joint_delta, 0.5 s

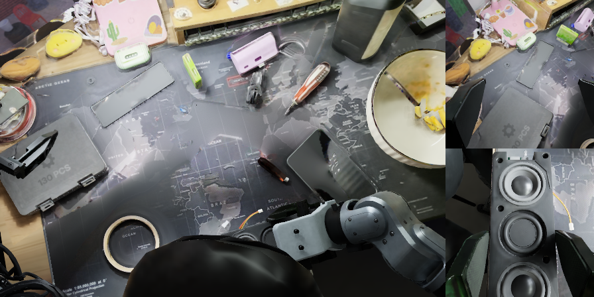R joints -28 -67 42 -36 11 16 59, 121 -68 67, -24 60 -76, 93 37 1, 53. L joints -6 48 54 -41 1 86 -84, 222 285 191, 76 -31 -57, -33 -94 7, 82. Camera 120 16 727, 19 2 -98, 13 -99 0

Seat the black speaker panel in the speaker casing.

R506515513524482487497487 L500500500500500500500501
